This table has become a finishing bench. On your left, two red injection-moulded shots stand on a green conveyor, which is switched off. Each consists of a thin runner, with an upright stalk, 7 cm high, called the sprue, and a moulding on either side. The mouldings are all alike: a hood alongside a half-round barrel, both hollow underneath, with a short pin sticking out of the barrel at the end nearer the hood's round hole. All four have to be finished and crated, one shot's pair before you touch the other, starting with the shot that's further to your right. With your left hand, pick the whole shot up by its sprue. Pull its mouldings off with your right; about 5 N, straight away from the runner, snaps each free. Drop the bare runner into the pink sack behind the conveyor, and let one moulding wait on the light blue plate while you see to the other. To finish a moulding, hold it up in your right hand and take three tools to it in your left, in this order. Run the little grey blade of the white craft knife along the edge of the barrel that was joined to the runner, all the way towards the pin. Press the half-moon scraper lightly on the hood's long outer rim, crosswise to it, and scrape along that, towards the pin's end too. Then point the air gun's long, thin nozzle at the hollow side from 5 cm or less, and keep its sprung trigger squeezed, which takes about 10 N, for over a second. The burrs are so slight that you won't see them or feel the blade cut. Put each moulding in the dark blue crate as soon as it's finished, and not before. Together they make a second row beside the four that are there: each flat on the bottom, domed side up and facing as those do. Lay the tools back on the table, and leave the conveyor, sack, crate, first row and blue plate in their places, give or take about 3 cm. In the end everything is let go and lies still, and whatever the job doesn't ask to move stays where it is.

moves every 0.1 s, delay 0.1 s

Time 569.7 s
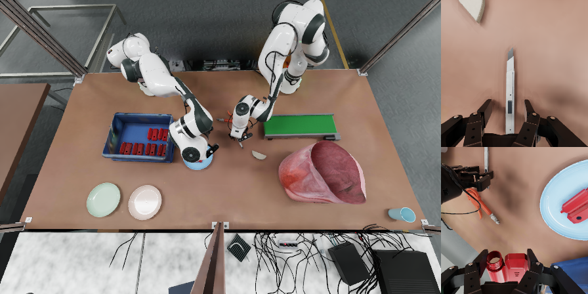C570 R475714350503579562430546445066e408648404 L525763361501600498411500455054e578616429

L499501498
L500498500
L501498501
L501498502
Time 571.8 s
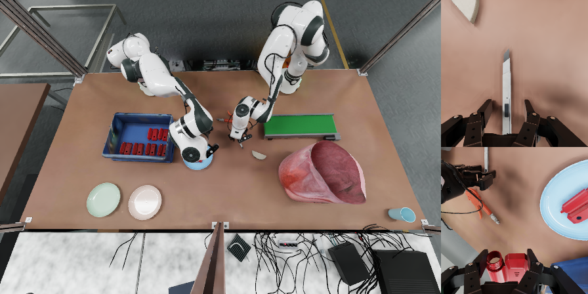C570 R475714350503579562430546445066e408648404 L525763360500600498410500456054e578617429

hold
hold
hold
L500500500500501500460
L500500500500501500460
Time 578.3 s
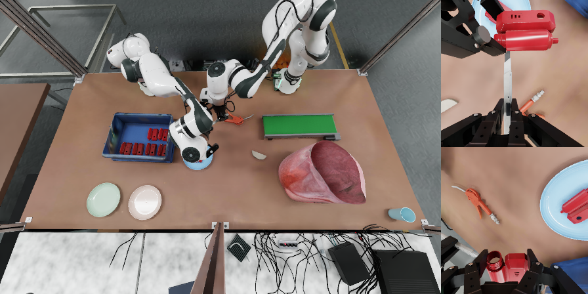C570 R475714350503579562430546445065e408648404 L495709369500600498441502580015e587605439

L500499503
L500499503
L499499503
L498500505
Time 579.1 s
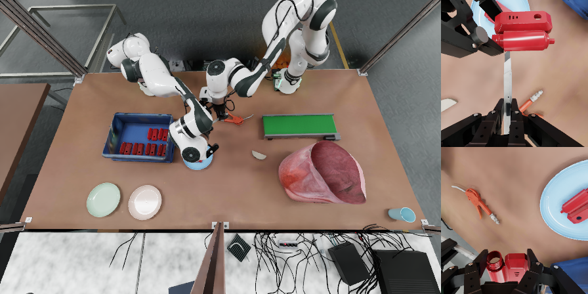C570 R475714350503579562430546445065e408648404 L494708370500600498440502580015e587605439

L493501512
L493501512
L493501512
L493501512
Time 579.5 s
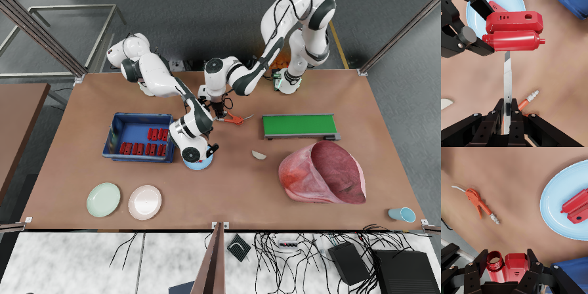C570 R475714350503579562430546445065e408648404 L492708373500600498440501580015e586605440

L493501511
L493501511
L493501511
L493501511
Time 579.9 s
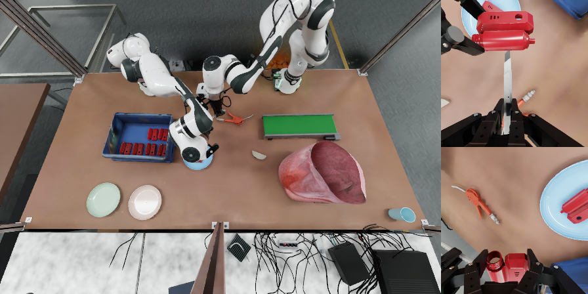C570 R475714350503579562430546445065e408648404 L490708376499600498440501580014e586605441

L493501511
L493501510
L492501510
L493502511
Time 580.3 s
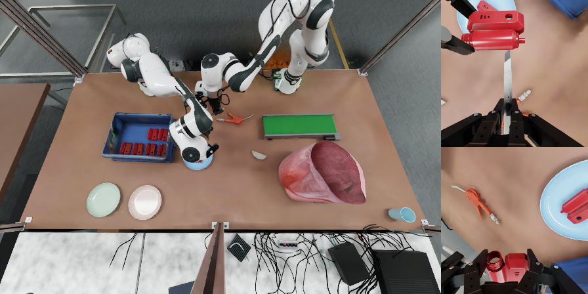C570 R475714350503579562430546445065e408648404 L488708379499600498440501580014e585605441

L494502511
L504509510501495500490
L514515510501490500490
L530527503501478501490
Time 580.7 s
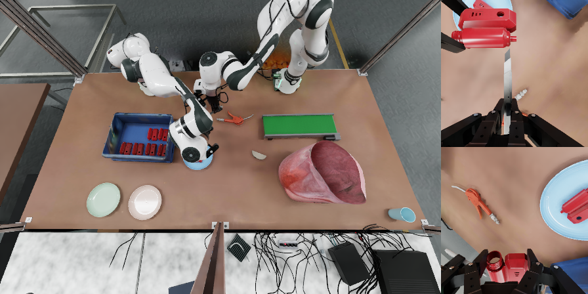C570 R475714350503579562430546445065e408648404 L488710383501600499437501578014e585604442

L540535495500467502490
L548542484500455502490
L551545477500446503490
L548547473500441504490
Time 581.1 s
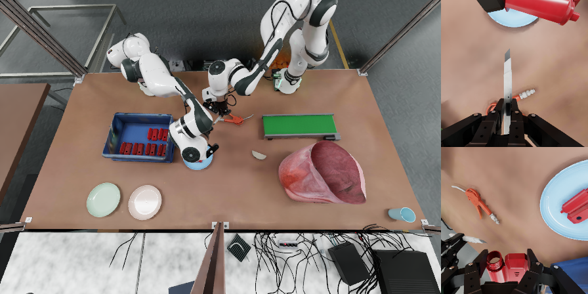C570 R475714350503579562430546445065e408648404 L499720380503600498415503552014e587603442

L545549471501438504490
L540551470501441504490
L536554468501444504490
L529560468500456503490
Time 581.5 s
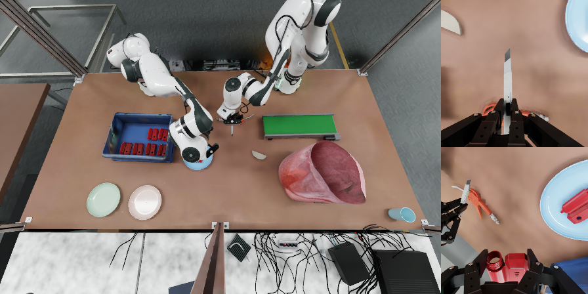C570 R475714350503579562430546445065e408648404 L516733371503600499400503493014e588604440

L524565469500466503490
L514564474500479503490
L507560479500488503490
L501547484500494502490
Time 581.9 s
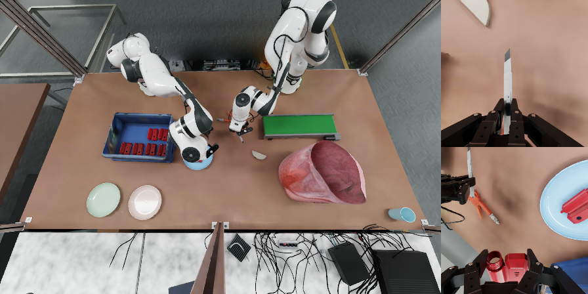C570 R475714350503579562430546445065e408648404 L526751364502600500408502460014e584609434

L495536488500496502490
L491524490500498503490
L489518490499498503490e494513486
L490513490499498503490
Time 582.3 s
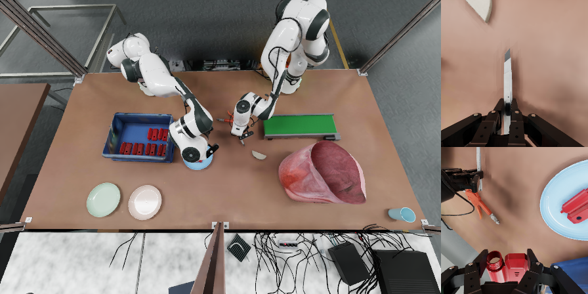C570 R475714350503579562430546445065e408648404 L527759364503600500409503459014e581612431

L492512489499498503490
L494510488
L495510488
L494510489
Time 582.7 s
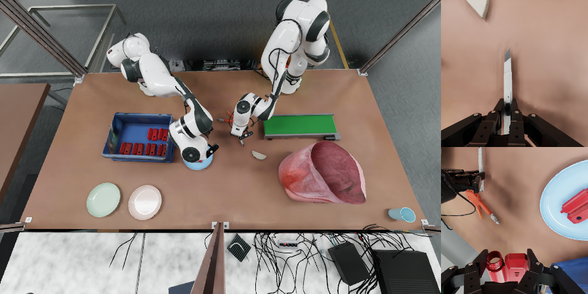C570 R475714350503579562430546445065e408648404 L526759364501600501409502458014e581613430

L494510489
L495509490
L497508492
L498504496
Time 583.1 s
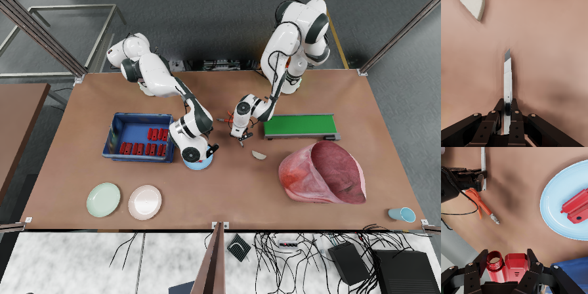C570 R475714350503579562430546445065e408648404 L526761362500600500410500457014e581614429

L498501499
L499498501
L500497501
L501497501
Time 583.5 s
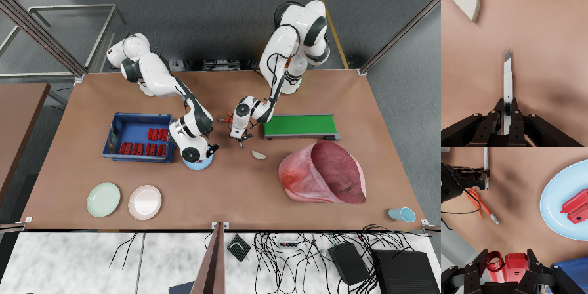C570 R475714350503579562430546445065e408648404 L525762361500600499410500457014e580616427

L501498502
L501498502
L501498502
L501498502
L501498502
L501498502
L501498502
L501498502
L501498502
L501498502
L501498502
L501498502
L501498502
L502499502
L502499502
L502500502
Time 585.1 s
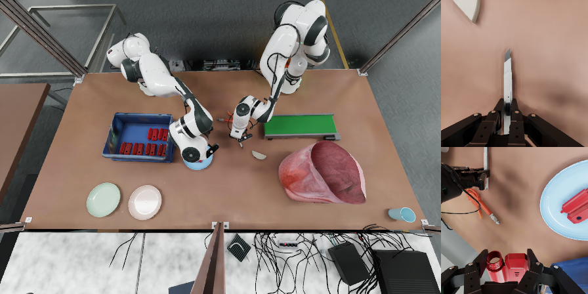C570 R475714350503579562430546445065e408648404 L525762361500600499410500457014e580615428

hold
hold
hold
hold
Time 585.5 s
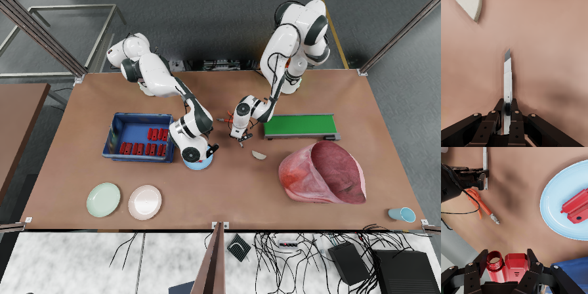C570 R475714350503579562430546445065e408648404 L525762361500600499410500457014e580615428

hold
L500500499500500500540
L500500499500500500540
L500500500500500500540
L499500500501500500529
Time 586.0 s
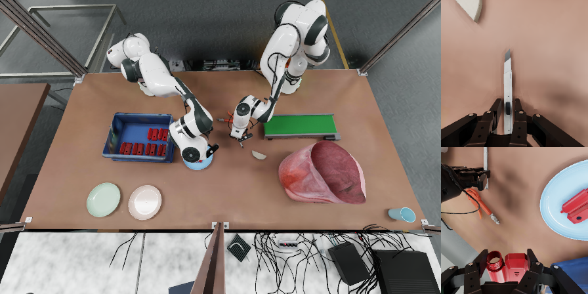C570 R475714350503579562430546445065e408648404 L525762361500600499410500457037e580615428

L499500500501500500517
L499500500500500500505
hold
hold
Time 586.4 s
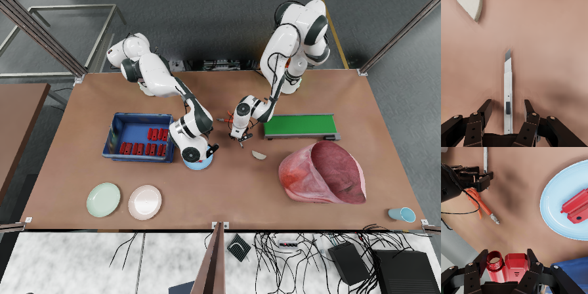C570 R475714350503579562430546446065e408648403 L525762361500600500410500457054e581615428

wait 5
R499499501502503501490 L500497499
R499499501504505502490 L500493499
R497497502511513503490 L503481496500499500500
R497495503516521504490 L507470493501498500500
R497493503523529504490e480506484 L519459482501490500500
R495492504527533504490 L529452472500483500500
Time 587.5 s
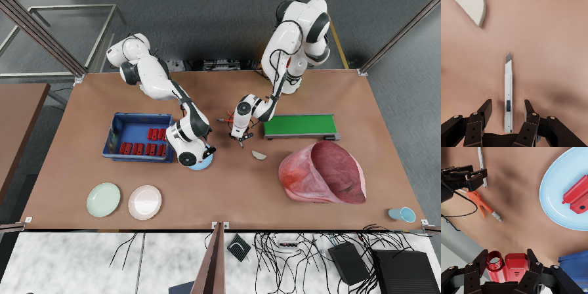C570 R472713351509571570420547463065e405650400 L527755359500600500411500454054e583612429

R495490506529536505490 L543459458500473500500
R496488509531537505490 L553469449500467500500
R497485513532538506490 L558486442501463500514
R498481515532539506490 L560500439501461500514
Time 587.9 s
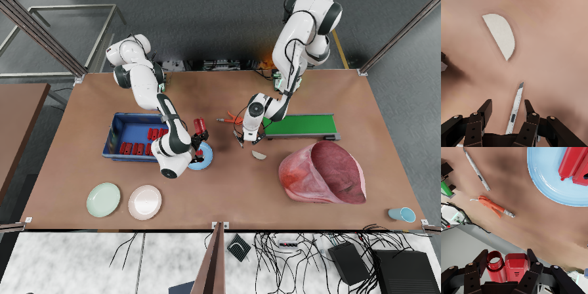C570 R469714350531551580411546506065e399649397 L542743345500600499429500430054e590608430

R499479515532540506490 L550511445501466500514
R499479515531541506490 L541520450500472499500
R497480515531541507490 L523524464500481499500
R495481515531542507490 L511524474500489499500
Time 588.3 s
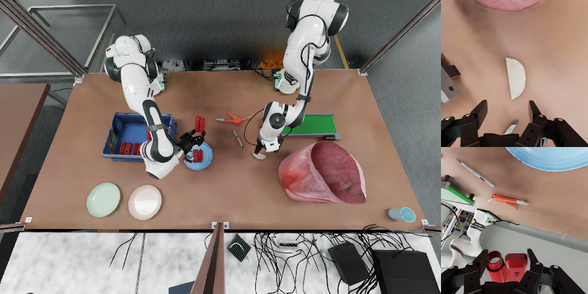C570 R467711352556530577418531548065e394639399 L558743332499600500455499411068e592609425

R494483514529539507490 L501520483500494499500
R493484513527537507490 L498515487500497499500
R494487512520529506490 L498511489
R495489510515523505490 L498510490
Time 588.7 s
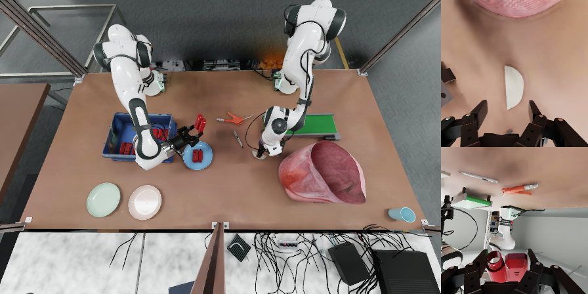C570 R466708353575517564434511574065e391628404 L559745330500600500458500409068e591611423

R498491507509516503490 L499510491
R500493505505512502490 L499510491
R502495503503509502490 L499510492
R503496501502508502490 L499508494
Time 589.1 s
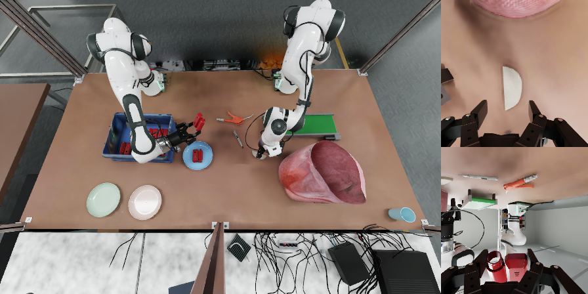C570 R464707356581513557442504581065e389622407 L559746329500600500459500409068e591612422

R503497500502508502490 L499505496
R502497500502507502490 L499501498
R500497502502506502490
R498499504502504502490 L500497501
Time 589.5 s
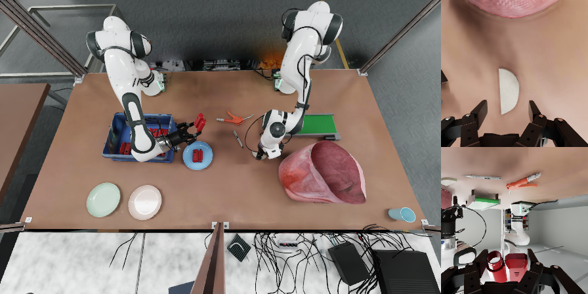C570 R465705355583514553446503584065e389621409 L558748327500600500459500409068e590614420

R497502505502503501490 L500497502
R497503504 L500498503
R499504502 L500498503
R500503500 L500498503
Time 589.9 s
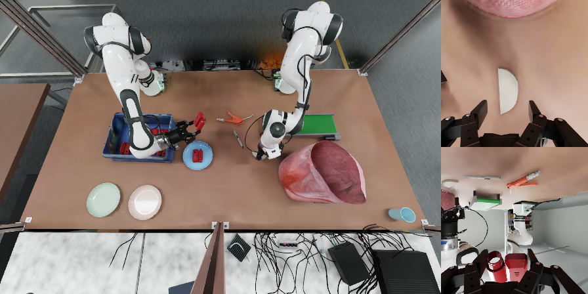C570 R464705356585514551448500586065e389618411 L558748327500600500459500409068e590614420

R501502498 L501498503
R501501498 L501498503
R501501498 L501498503
R501501498 L501498503
R501501498 L501498503
R501501498 L501498503
R501501498 L501498503
R501502498 L501498503
R501502499 L501499502
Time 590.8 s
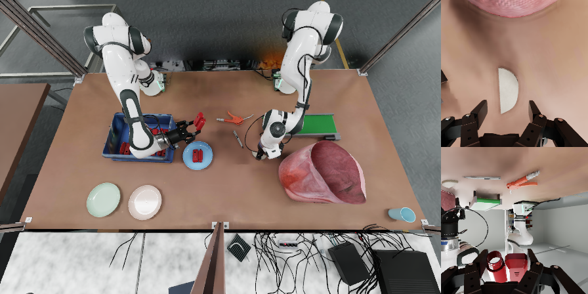C570 R465705356585514551448501586065e389618411 L558748328500600500459500409068e590614420

R500503499
R500503500
R500503500
hold
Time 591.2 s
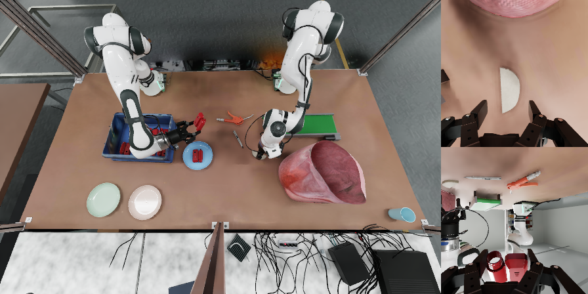C570 R465706356585514551448501586065e389619411 L559747328500600500459500409068e590613421

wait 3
R499498501
R499498501
R499499501 L500503499
R499499501 L500507499
R499499501 L500516499500499500500
R499499501 L500526498500498500500
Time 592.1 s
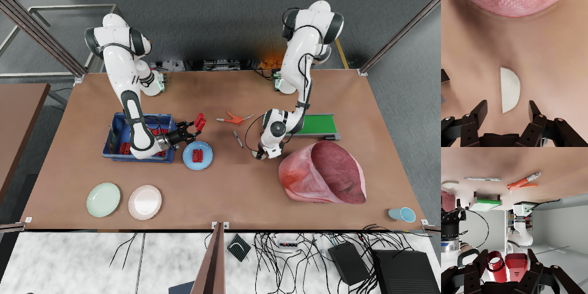C570 R465706355585514551448501585065e389619410 L559748329500600501459501409068e590614421

R499499501 L500534496499497500500
R499499501 L500541492498497499500
L500540491
L500536490
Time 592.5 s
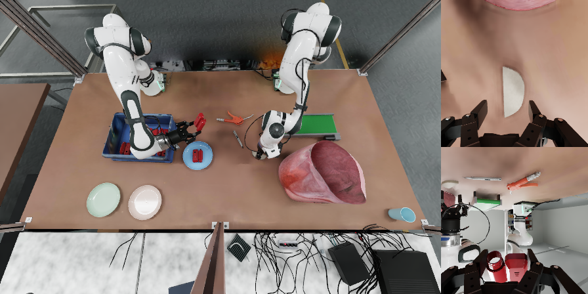C570 R465706356585514551448501585065e389619410 L559754330500600501461501408068e589616419

L499527489
L499519488
L498513487
L497510487
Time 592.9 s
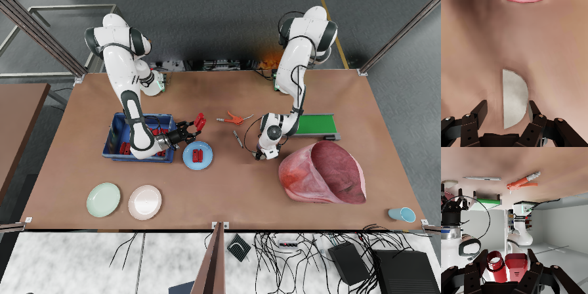C570 R465706356585514552448501585065e389619410 L559760331501600501461502408068e587619417

L497509487
L497509487
L497510488
L498509489
L499508492
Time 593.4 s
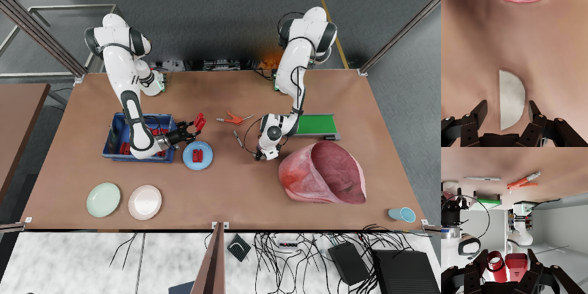C570 R465706355585514551448501585065e389619410 L559761329501600500462500407068e587620416

L499505495
L499501498
hold
L500497501
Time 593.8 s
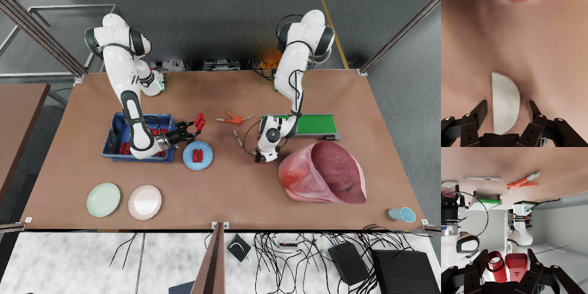C570 R465706356585514552448501585065e389619410 L559763327501600500462500407068e586622415

L501497502
L501497503
L501498503
L501498503
L501498503
L501498503
L501498503
L501498503
L501498503
L501498503
L501498503
L501498502
L500498502
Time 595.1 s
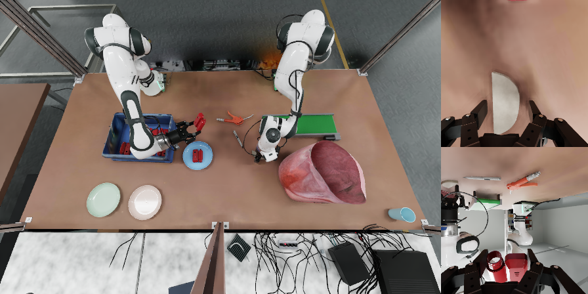C570 R465706356585513551448501585065e389619410 L559763327501600500462500407068e586622415

L500498501
hold
hold
hold
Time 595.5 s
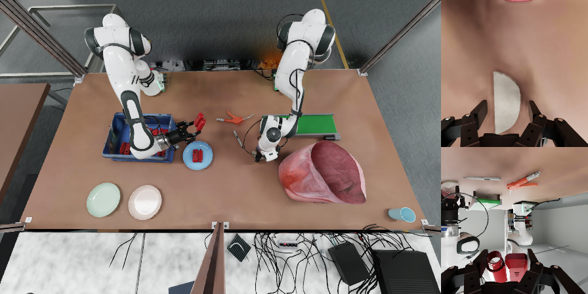C570 R465706356585513552448501585065e389619410 L559762328501600500462500407068e586621415

hold
L500501500500501500460
L500501500500501500460
L500501500500500500460
L500501500500500500460
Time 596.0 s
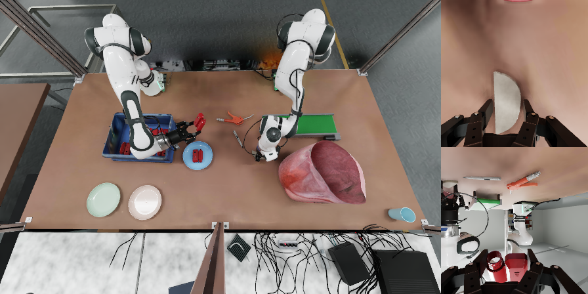C570 R465706356585513551448501585065e389619410 L559762328501600500462500407041e586621415

L500501500500500500460
L500501500500500500460
L500501500500500500460
L500501500
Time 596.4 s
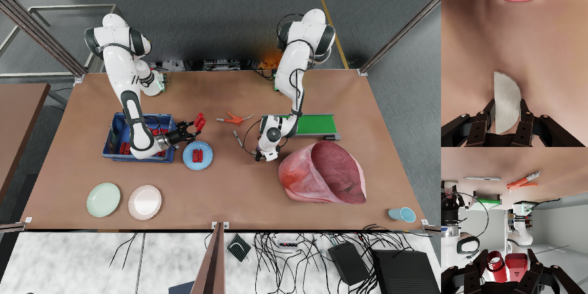C570 R465706356585513552448501585065e389619410 L559762328501600500462500408041e586620416

L500501500
L500501500
L500501500
L500498500
L500496499
L496485502500502500490
L493474504499504500490
L482459512495514498490
L474449520492523496490
L463446530487536494490
L454447536483546493490
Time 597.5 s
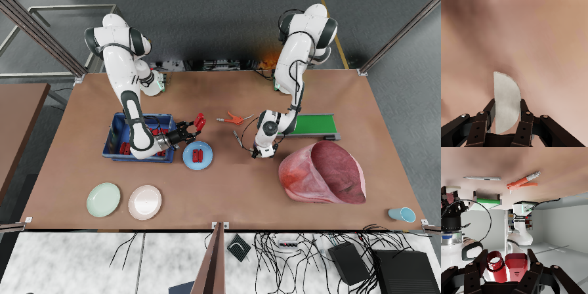C570 R465706356585513552448501585065e389619410 L550751331501600493444495417041e587614423

L449453541480552493490
L447458543479555492490
L446463543479557492490
L444465541479558492490
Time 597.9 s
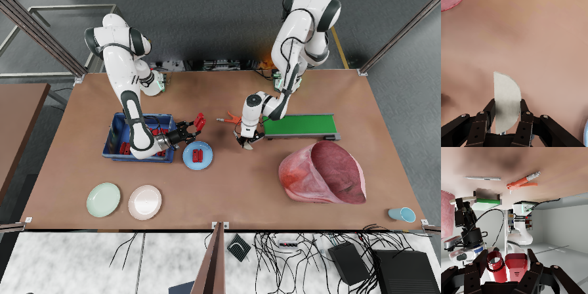C570 R465706356585513552448501585065e389619410 L530738343499596471408487463041e588606436

L443466539479558493490
L441467537478558493490
L440468536478557493490
L438468536478557492490
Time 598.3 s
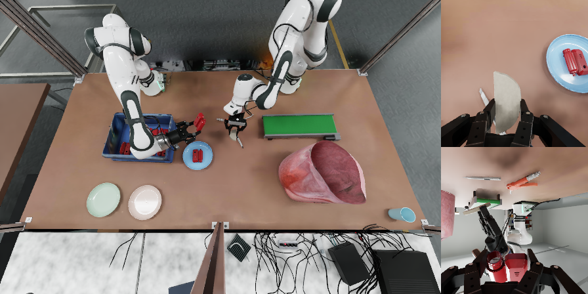C570 R465706356585513552448501585065e389619410 L510729357482588456404493526040e589602444

L436469535478556492490
L435469533478556492490
L432468528480549493490
L429467523482543494490
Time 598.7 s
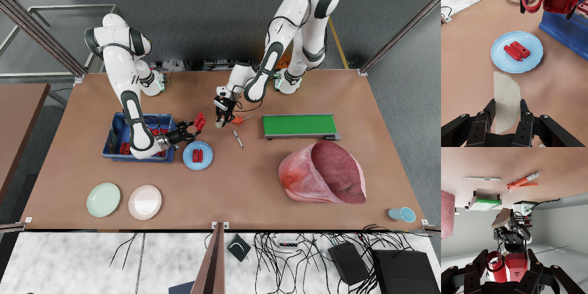C570 R465706356585513552448501585065e389619410 L490721371461581456434509575040e588601447

L431468514486531496490
L433470507490521497490
L449478495493510498490
L461485488496504498490
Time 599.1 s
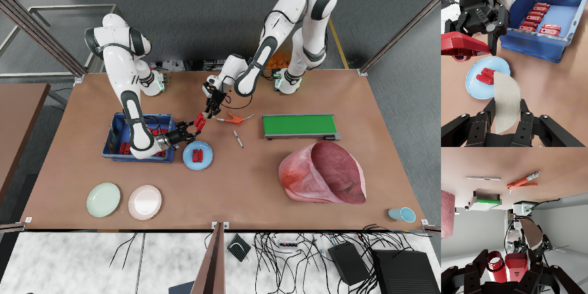C570 R465706356585513552448501585065e389619410 L472711378451577460458520589040e587602447

L475495486497501499490
L483502486
L489506487
L491506488
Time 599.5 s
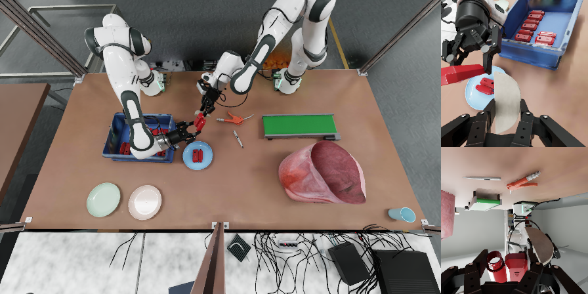C570 R465706356585514552448501585065e389619410 L468709377451577459459521589040e586602446

L491504489
L491503489
L492503491
L494503494
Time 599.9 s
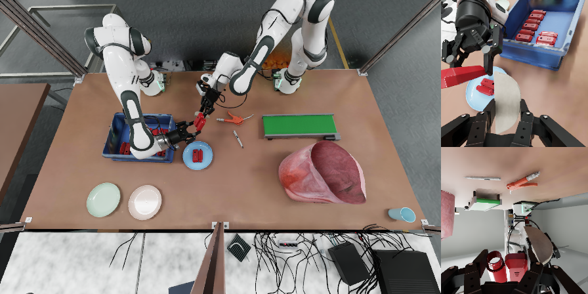C570 R465706356585514552448501585065e389619410 L466709375451577459459522589040e585603446

L496502497
hold
hold
L502498501
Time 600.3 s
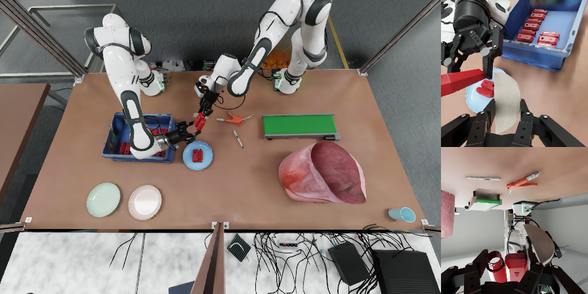C570 R465706356585514552448501585065e389619410 L465710374451577458459522589040e583605445

L502499501
L503499501
L503499501
L503499501
L502499501
L502499501
L502499501
L502499501
L502499501
L502499501
L502499501
L502499501
L502499501
L502499501
L502499501
L502499501
L502499501
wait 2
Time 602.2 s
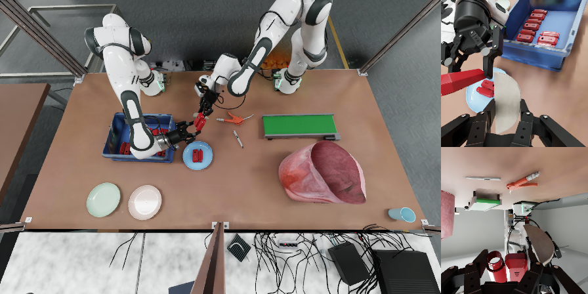C570 R465706356585514552448501585065e389619410 L465710375451577458459522589040e584604445

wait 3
L500500498
L500500497
L501501493
L501501489
L501501487500499500490
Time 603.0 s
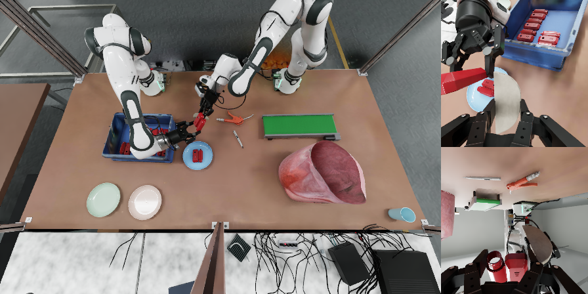C570 R465706356585514552448501585065e389619410 L466710373452577458459522588040e584604445

L500501486
L498501488
L496501490
L495500492
